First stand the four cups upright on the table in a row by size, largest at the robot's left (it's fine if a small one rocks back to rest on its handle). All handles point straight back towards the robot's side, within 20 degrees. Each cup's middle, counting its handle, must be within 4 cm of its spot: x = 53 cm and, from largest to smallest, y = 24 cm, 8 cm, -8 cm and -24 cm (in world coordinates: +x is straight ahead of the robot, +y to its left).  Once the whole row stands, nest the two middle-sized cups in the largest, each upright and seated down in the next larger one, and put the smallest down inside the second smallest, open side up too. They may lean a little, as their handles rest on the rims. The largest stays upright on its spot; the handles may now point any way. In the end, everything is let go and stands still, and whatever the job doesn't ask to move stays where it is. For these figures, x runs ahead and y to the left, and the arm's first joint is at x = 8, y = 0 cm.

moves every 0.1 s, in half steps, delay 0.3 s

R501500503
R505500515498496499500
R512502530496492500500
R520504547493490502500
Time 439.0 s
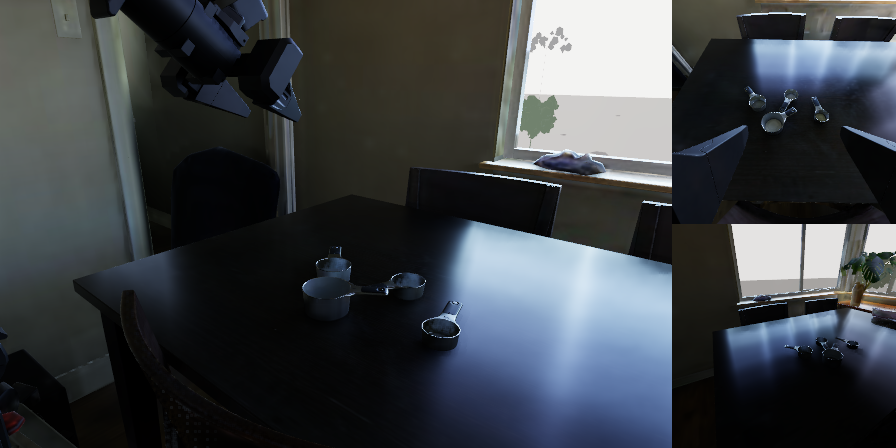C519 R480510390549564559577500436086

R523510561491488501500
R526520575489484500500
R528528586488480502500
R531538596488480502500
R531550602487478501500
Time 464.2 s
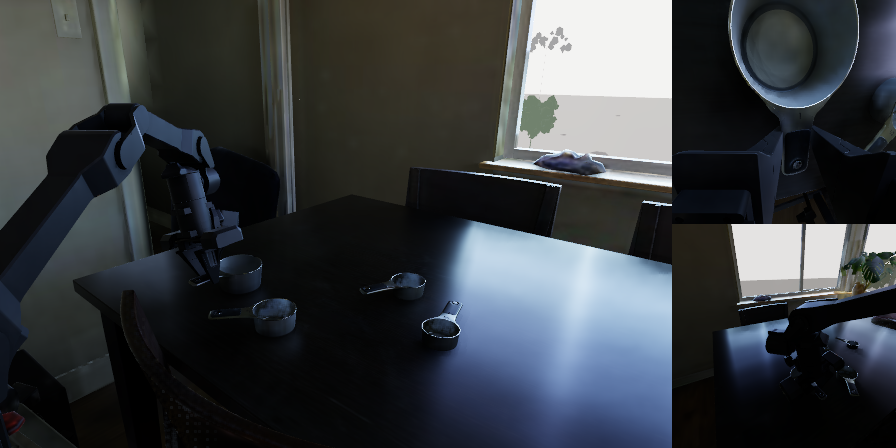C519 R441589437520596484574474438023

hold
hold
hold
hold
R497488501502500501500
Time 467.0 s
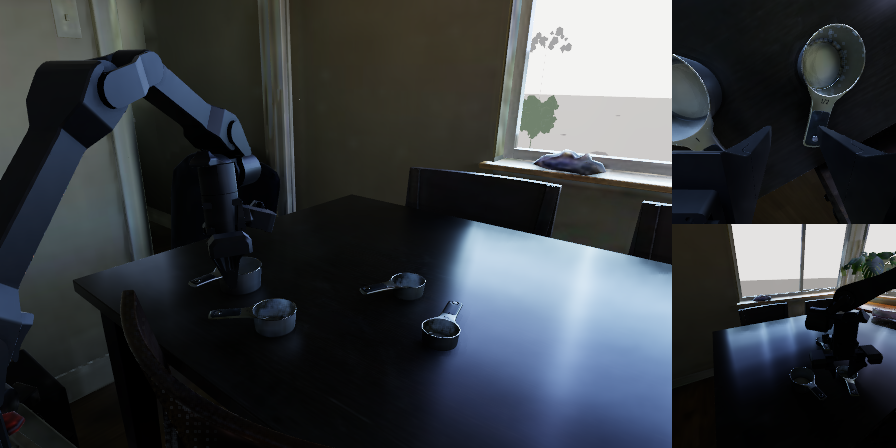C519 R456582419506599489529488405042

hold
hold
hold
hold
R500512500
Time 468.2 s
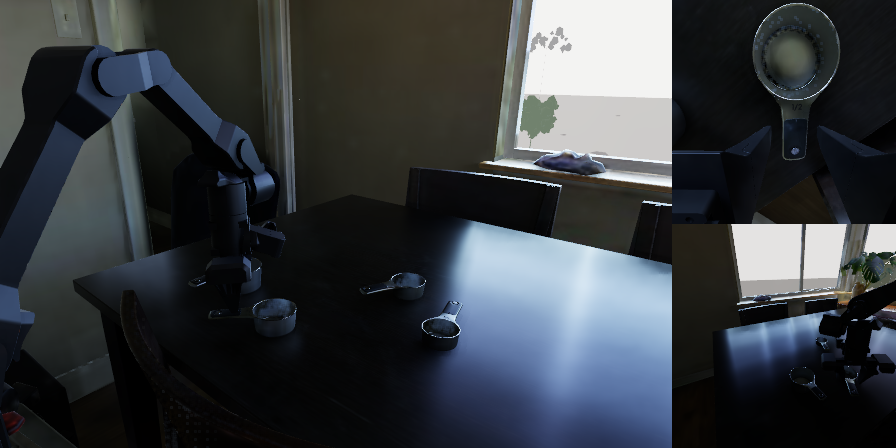C519 R458587412502599490517490402042

R498512499
R499512497
R500510500500500500468
R501504498500500500468
R500502500500500500483
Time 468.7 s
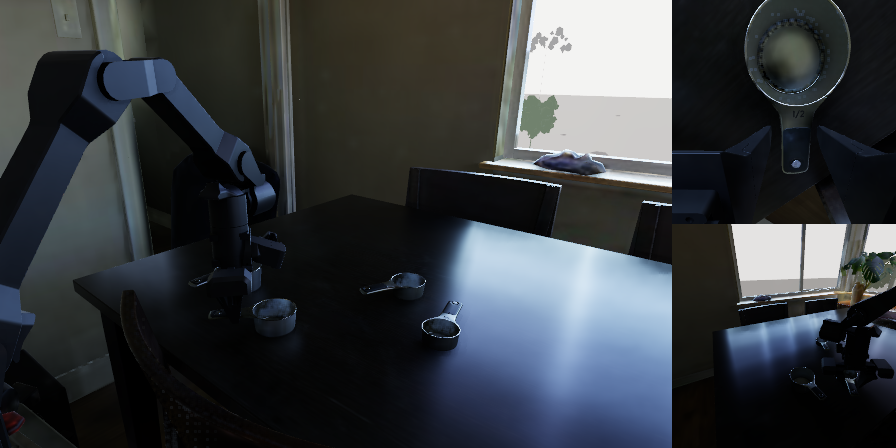C519 R458592411502599490517490402042

R500500500500500500490
R498500499498500499490
R498500499498500499490
R500488500
R503476499
R502472501
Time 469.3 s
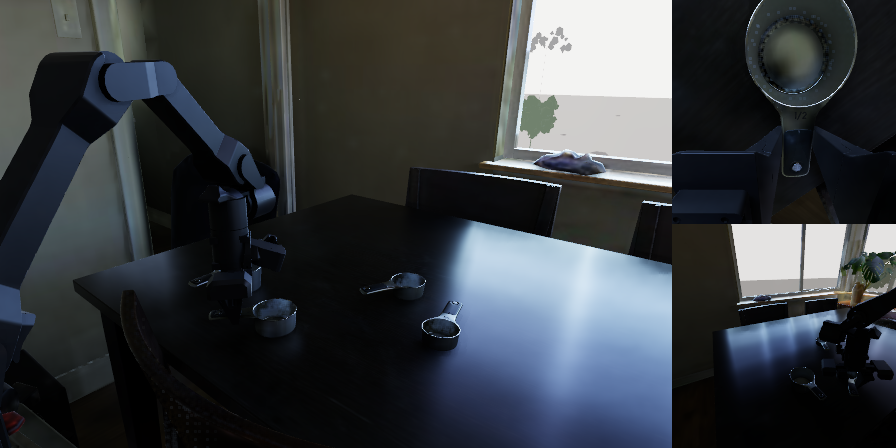C519 R458593411502599490517490402022

R506474502500490500490
R512474503502482501490
R516474504502478501490
R510482502501486498490
R504492501500494500490
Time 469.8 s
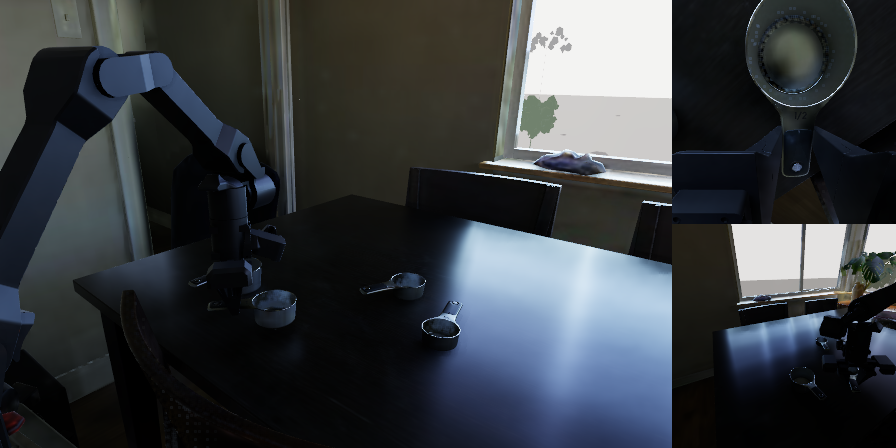C519 R459588411502599490521490403022

hold
hold
hold
hold
hold
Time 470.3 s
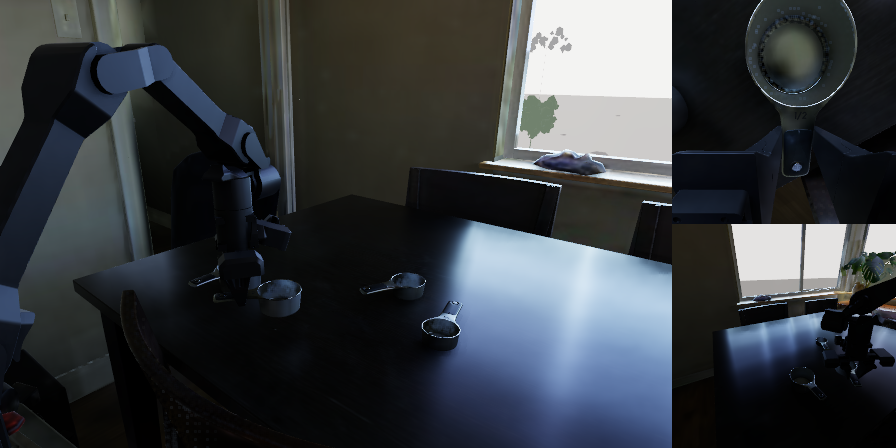C519 R461585412502600491529491405022

R502500501499496497490
R509502504499486497490
R517502505498474499490
R528504505498462499490
R534506507499454497490
R536506506499450497490
R536504506496452499490
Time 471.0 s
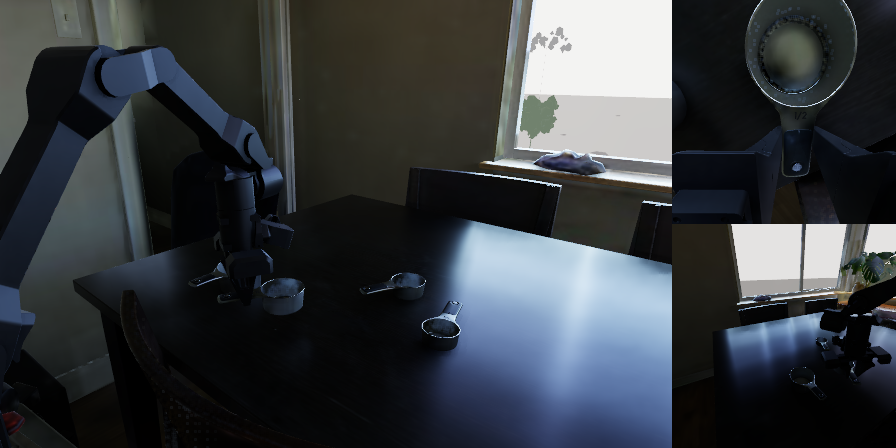C519 R463585412504599491540490409022

R532504506496458499490
R524504505497466497490
R515504500499480497490
R508500501500492500490
hold
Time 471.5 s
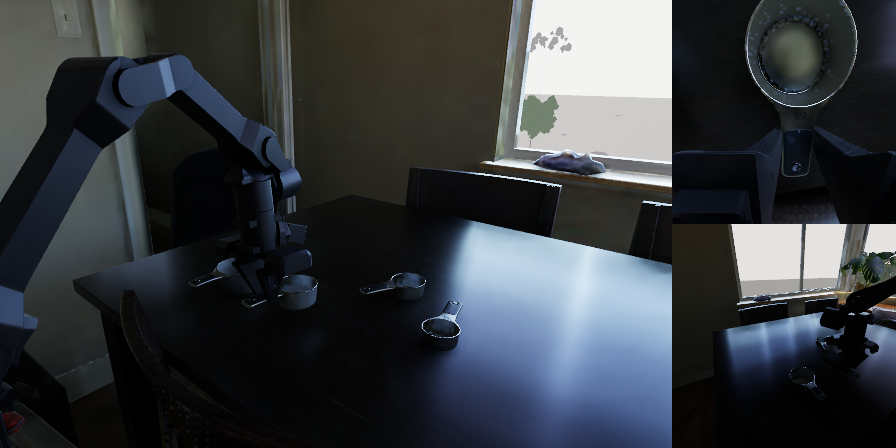C519 R471587414508599492572488431022

hold
hold
hold
hold
hold
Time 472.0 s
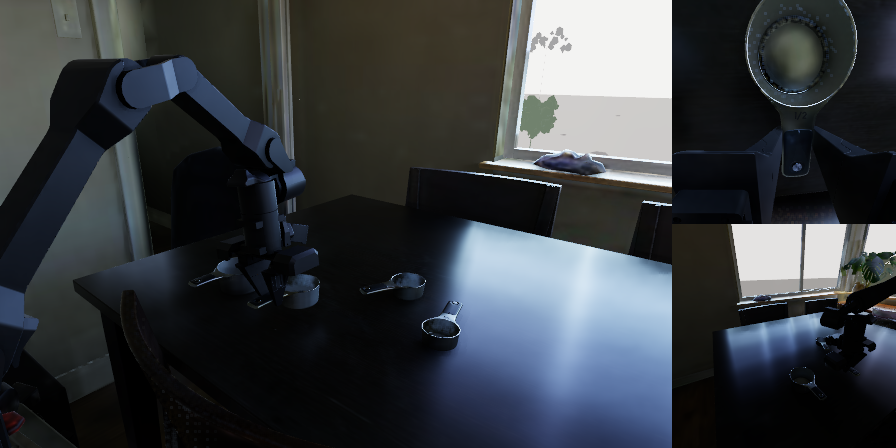C519 R473587414509599492576488436022

R500512500
R500524500
R500530500
R500518500
R500512500
R500512500
R500510500498500499521
R500504500498500499521
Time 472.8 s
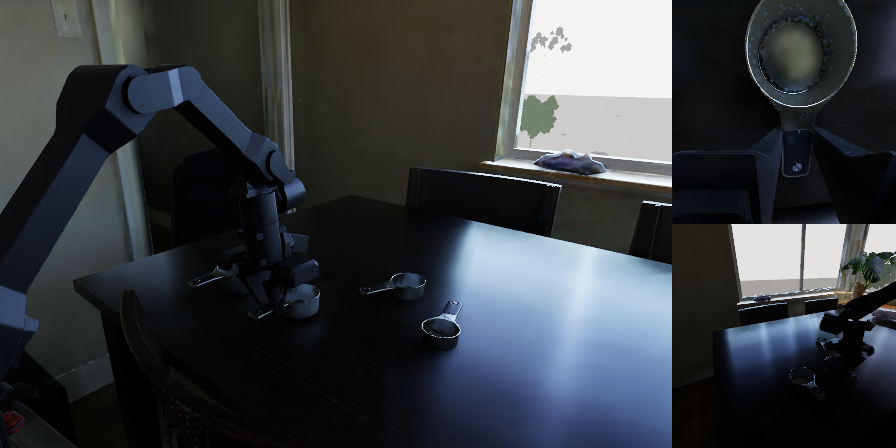C519 R473592414509599492576488436022

R500500500500500500515
hold
hold
hold
hold
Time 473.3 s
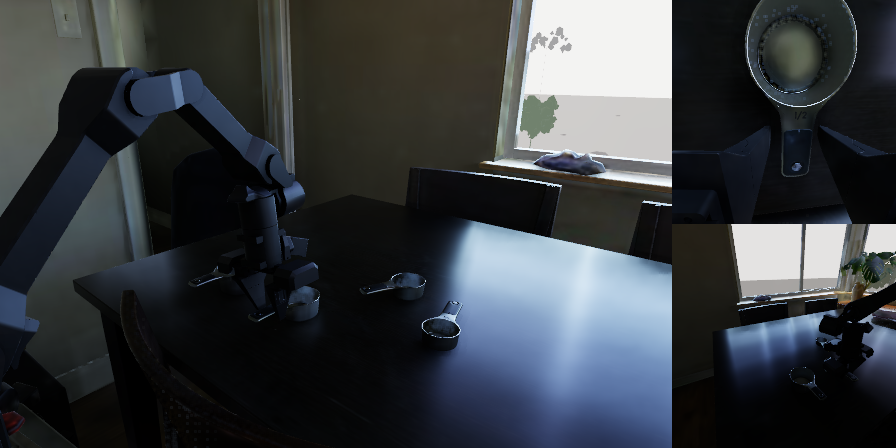C519 R472593414509599491576488436043

hold
R499488502
R499476502
R497470501
R497470503
R499482504
R505482504503500499536
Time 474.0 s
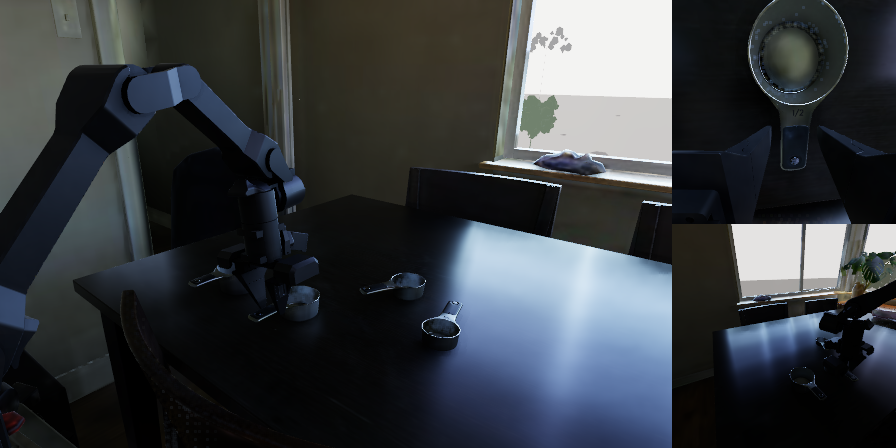C519 R473591414509599492576488436042

R509478504503500499536
R511472504502500501523
R509482504
R504494501
hold
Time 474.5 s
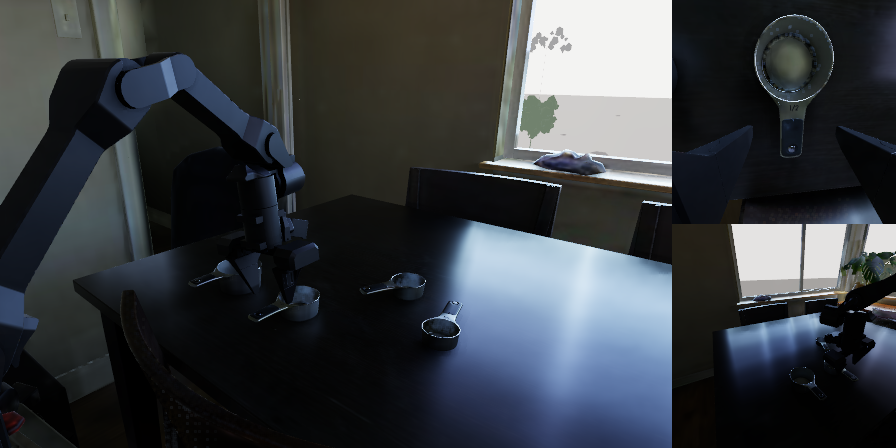C519 R473584415509599493576488436079

hold
hold
R516502504502500501500
R563504510510500502500
R624504512520500499500
R680506502527500496500
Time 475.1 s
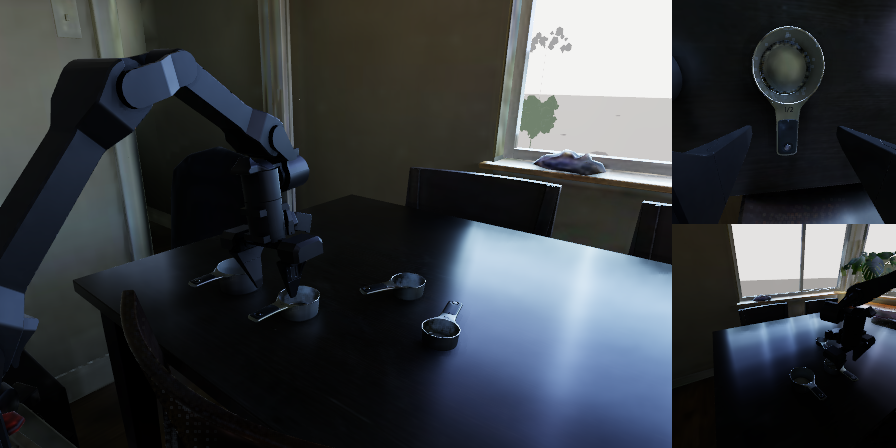C519 R474583416509599493576489436079

R709504483529498492500
R720504456529496486500
R701500437526496482500
R662500433520498482500
R599498451511498489500
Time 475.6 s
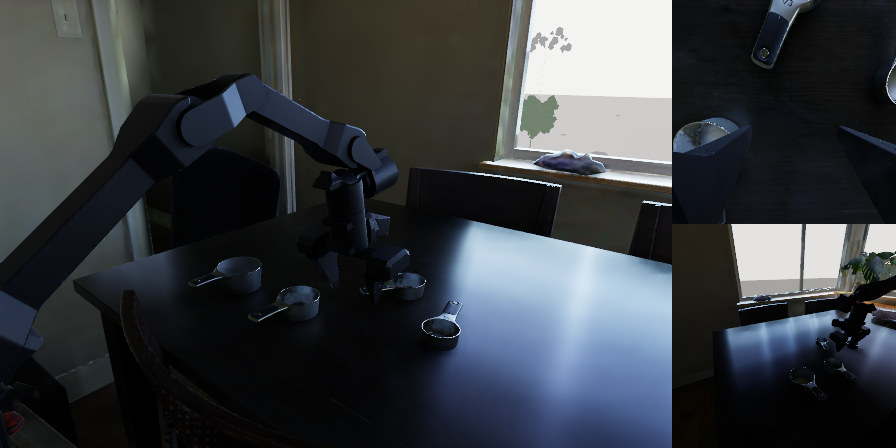C519 R512585415512599513576499435079

R537498482504498495500
R506500500
R497502503
hold
hold
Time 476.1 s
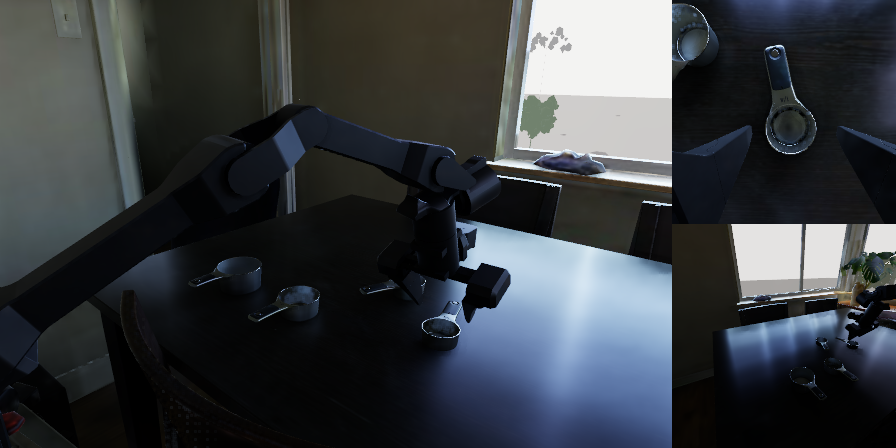C519 R541585404520595525577500436079

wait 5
R502512501
R503524499
R502532501
R501526498
R500526500
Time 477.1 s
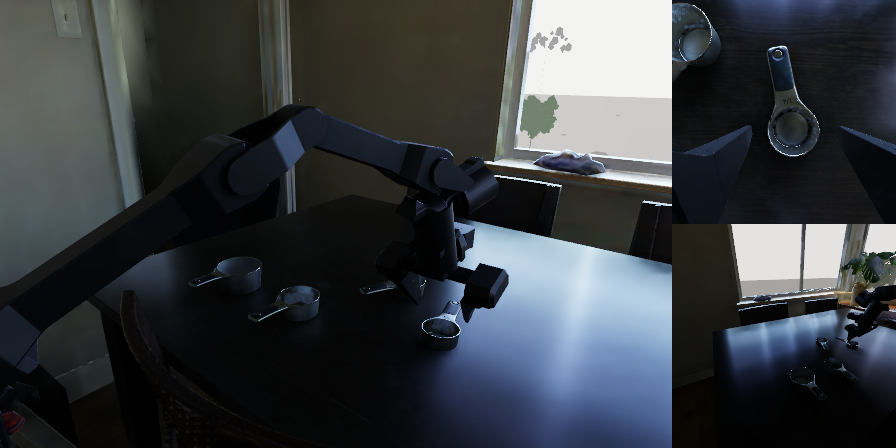C519 R541586404521595525577500437079

R500530500
R500530500
R500522500
R500516500
R500508500500500500465
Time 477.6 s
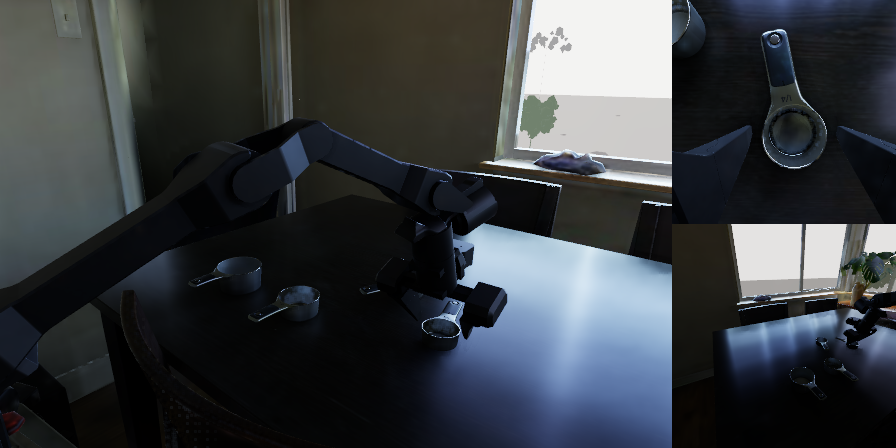C519 R541593404521595525577500436079

R500504500500500500465
R500500500500500500479
R500500500500500500491
R500502500499500502491
R500500500500500500491
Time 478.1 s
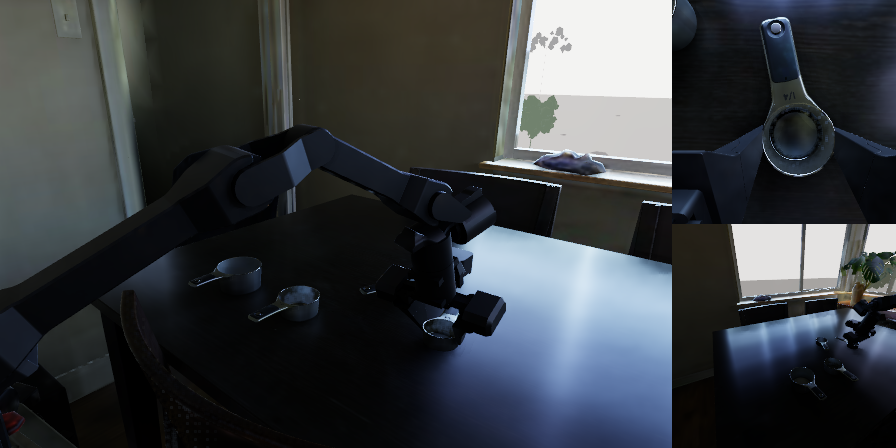C519 R541596404521595525577500436053

R500488500
R498478499
R500472500
R502470501
R500470500
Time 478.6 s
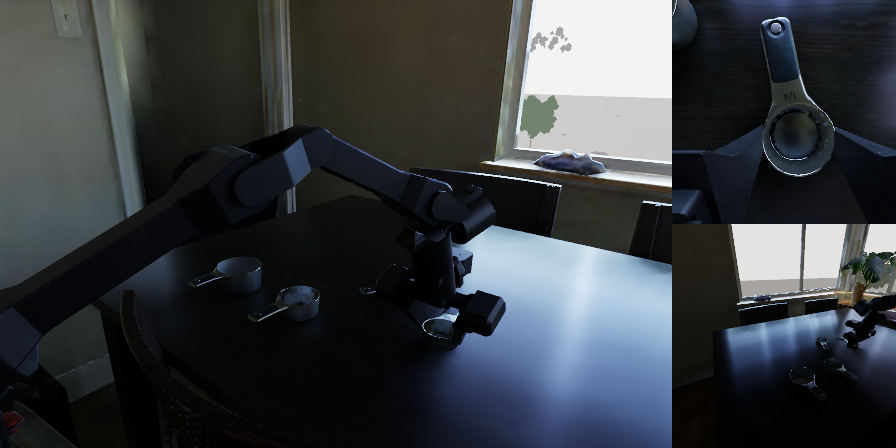C519 R540595404520595525577500436053

R500474500
R500474500
R500472500
R500472500
R502486501511540511490
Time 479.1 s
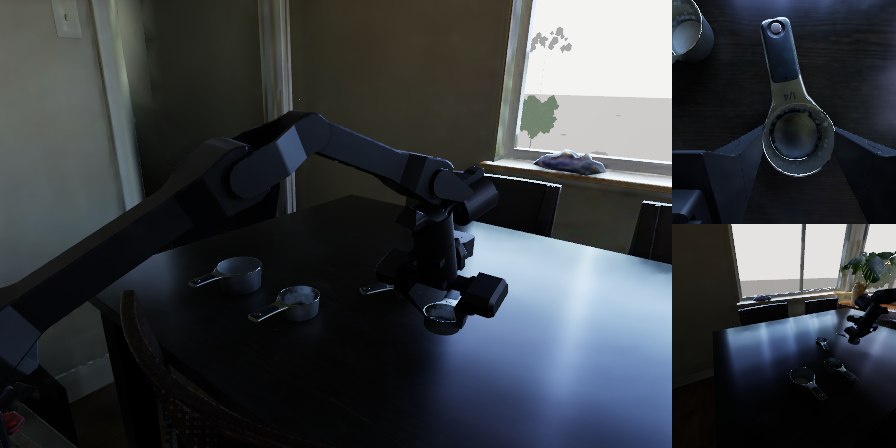C519 R540588404520595525577500436053

R502496501519582523490
R502498501526602527490
R500500500526600527490
R499500502526600527490
R500498500525600529490
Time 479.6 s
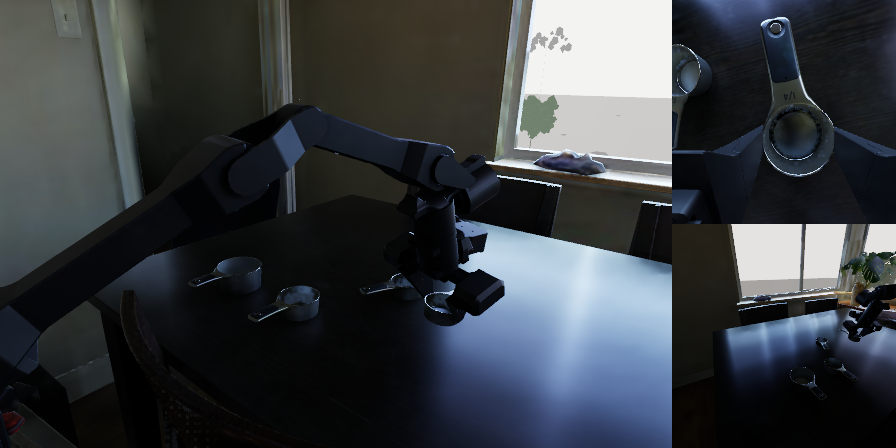C519 R541584404520595525549512414053

R500498500515560517490
R500498500504520506490
hold
hold
hold
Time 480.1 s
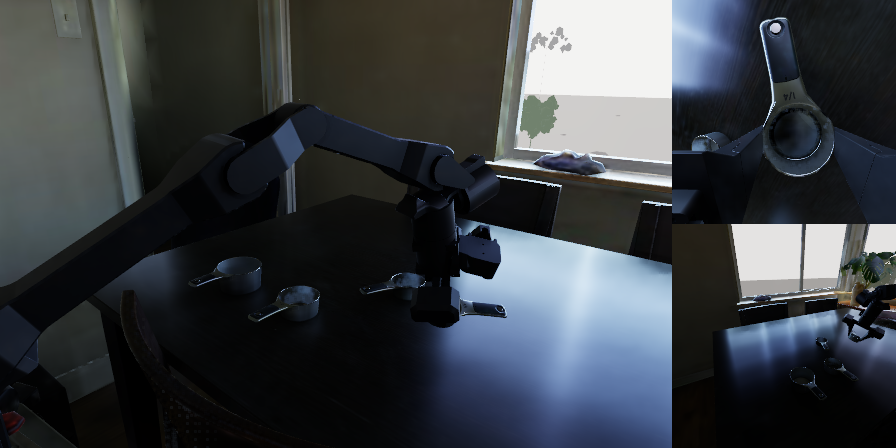C519 R541584404521595525477530407053

hold
hold
R499502497499502502490
R493508491496512505490
R485514479490526509490
R476520467485540511490
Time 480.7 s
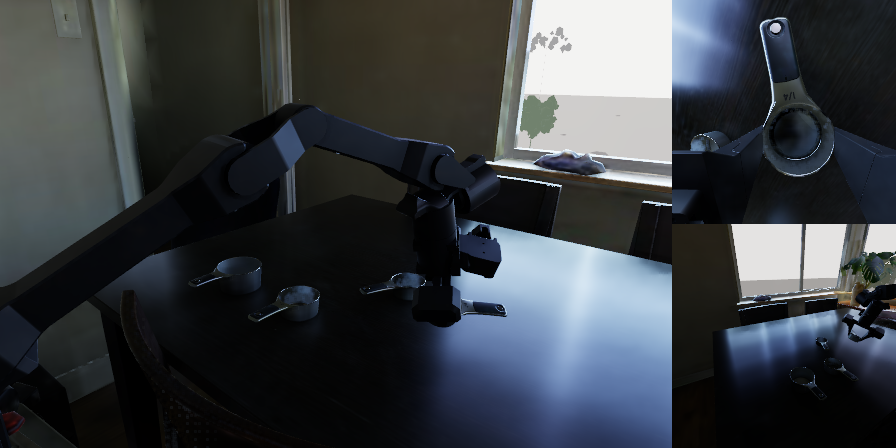C519 R541584404520595525478529407053

R469520458480548512490
R467518453477554510490
R465516447473556509490
R465512447473556504490
R467510448474552500490
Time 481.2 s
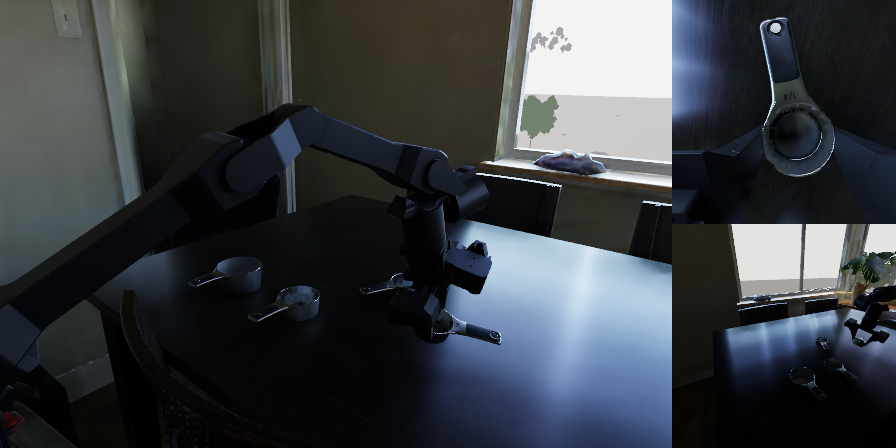C519 R535588397518598507450515415053

R471504454475546497490
R477498461479540494490
R481496471485530494490
R488498480491518496490
R497498492496506499490
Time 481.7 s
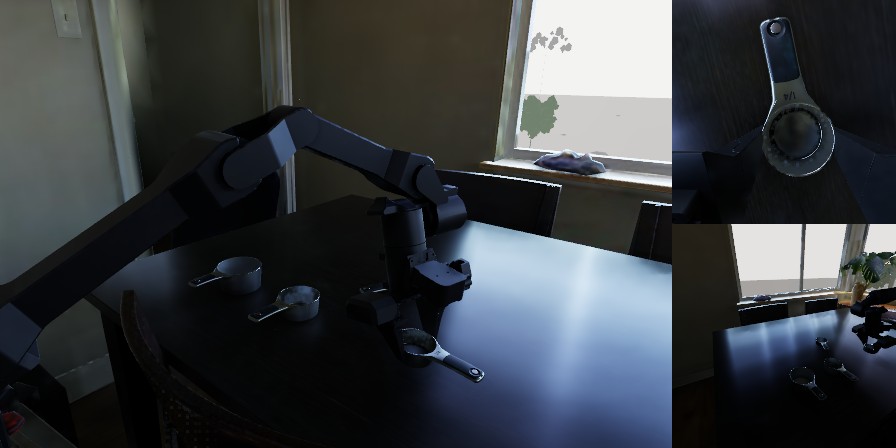C519 R528590385514596477418498443053

hold
hold
hold
hold
R500512500
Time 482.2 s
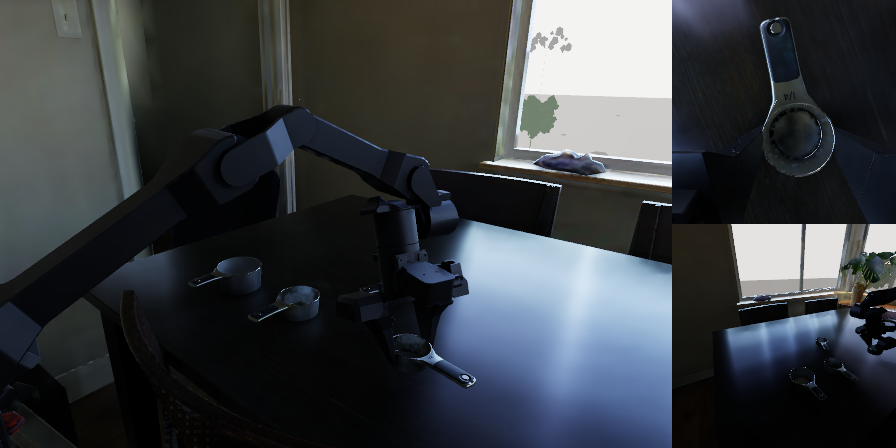C519 R526590382513594470412497453053

R501524503497500501490
R500530500494500504490
R500518500
R500514500
R500514500
R499512497500500500526
R499504497500500500526
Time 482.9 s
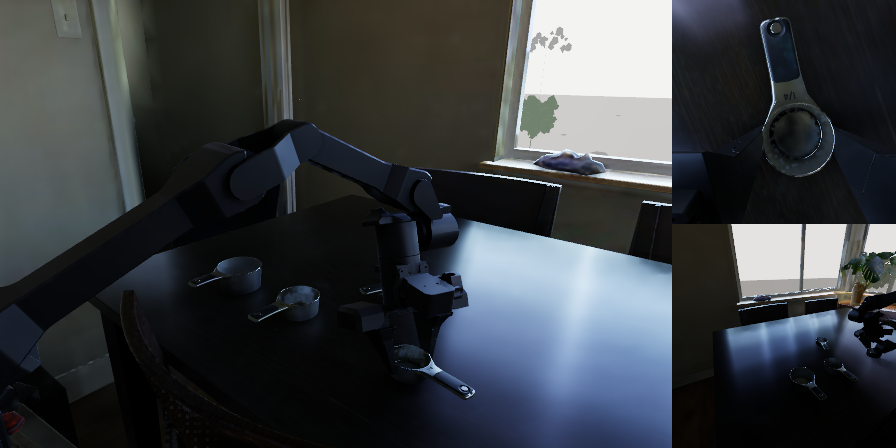C519 R526594381512594468412495453053

R498502499500500500519
R499500502
hold
hold
R501490498
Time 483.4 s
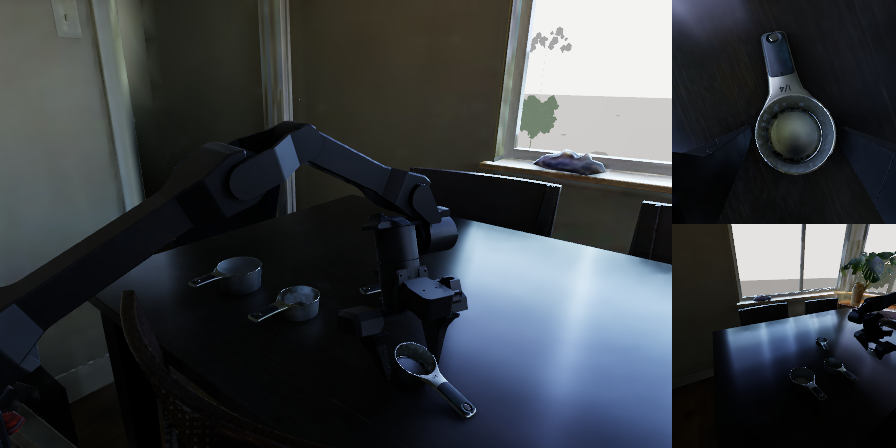C519 R526596381512594468412495453080

R499478497
R500470500
R501468503
R501472503
R506474496504498501467
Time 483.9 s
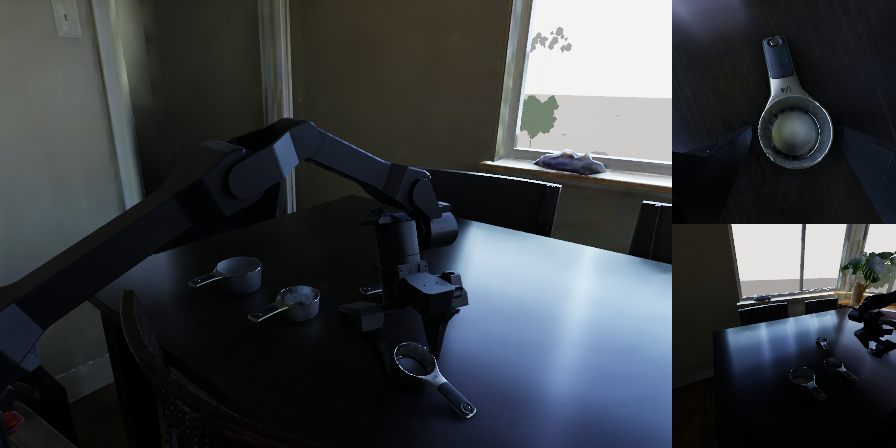C519 R526593382512594468412495453079

R510474491507496503467
R511478489509496504482
R504488495506498502500
hold
hold
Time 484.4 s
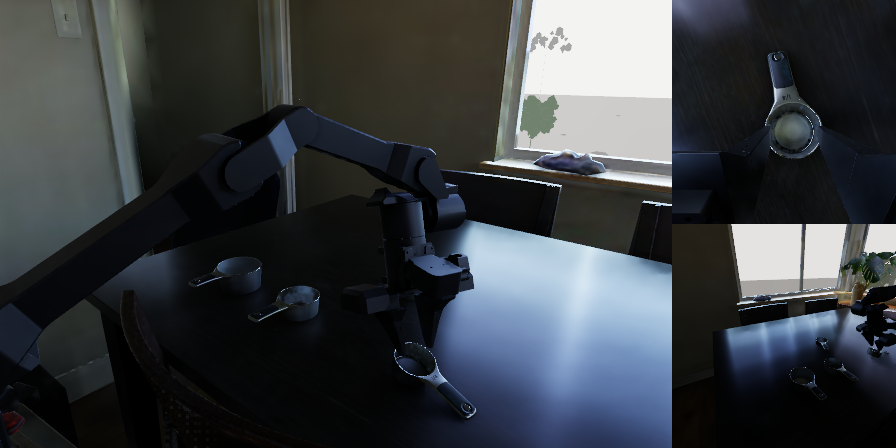C519 R527586380511595471413495451044

hold
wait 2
R501502496503498503500
R506504490511494511500
R514504482523492518500
R520502476534488522500
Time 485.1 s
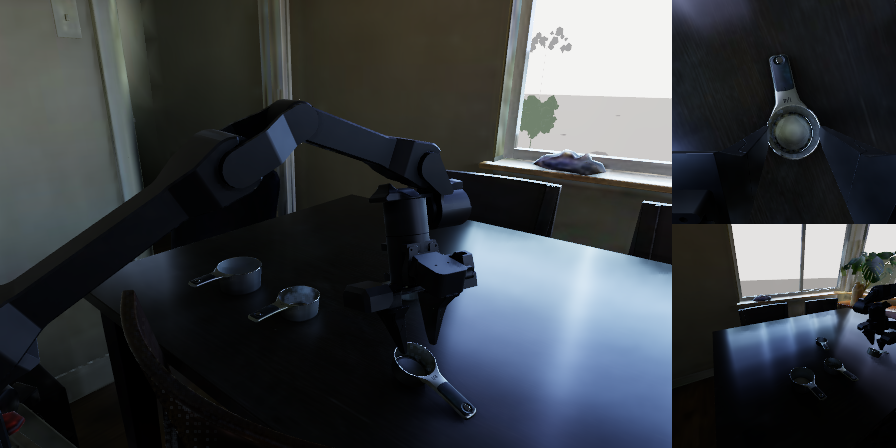C519 R527586380511596473413496450046

R524500471541484521500
R526492472545482518500
R527488474543484511500
R523484481536488506500
R513492488523492502500
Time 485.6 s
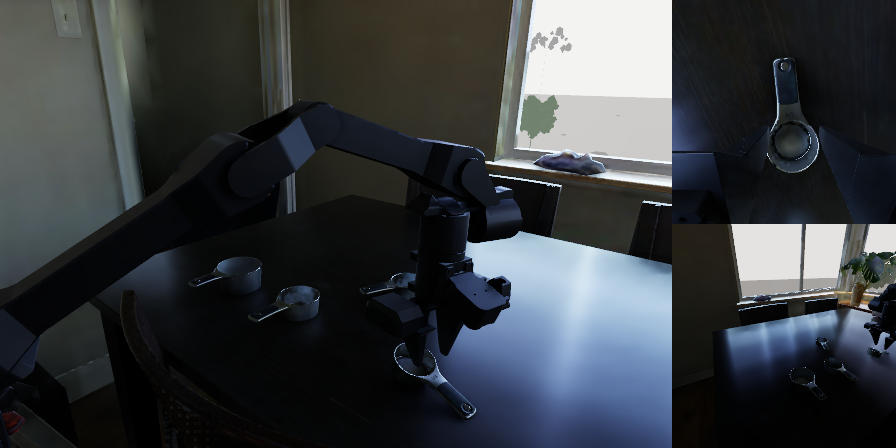C519 R531586375496600499419496442046

R507494498511496500500
hold
hold
hold
hold
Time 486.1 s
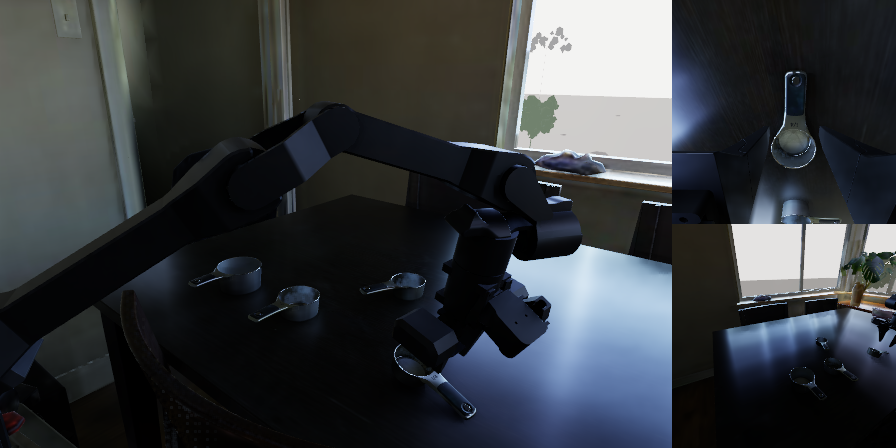C519 R535584371491598520423506436046

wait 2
R500512500
R499524502499500502500
R497528503499498504500
R497526501497500503500
R497528501497500503500
R498528499
R497528501499500504500
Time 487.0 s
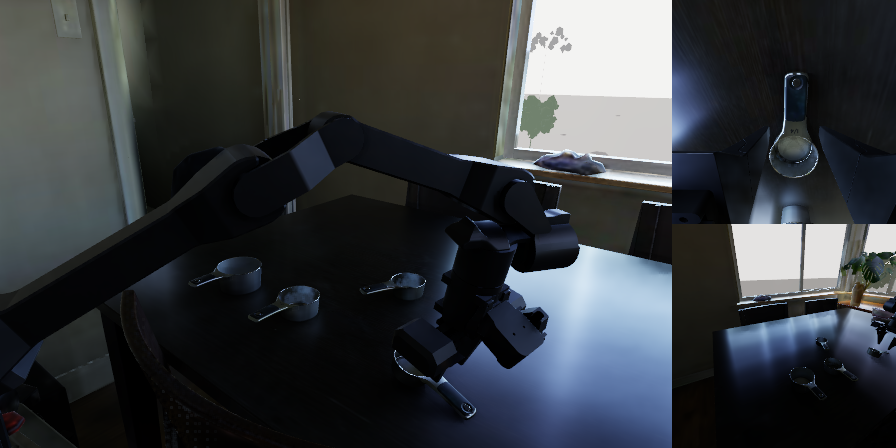C519 R535588372489598519423504436046

R500526500
R502524501
R499518497
R500516500
R498514499
